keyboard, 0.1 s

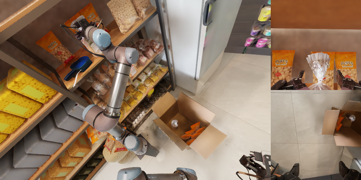R 297 696 -13, 36 88 32, -70 2 71, 88. L -456 233 729, -67 0 74, 74 0 67, 72. Camera 1802, -29 78 56, 94 35 0

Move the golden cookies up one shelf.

L> d21 r1 s22
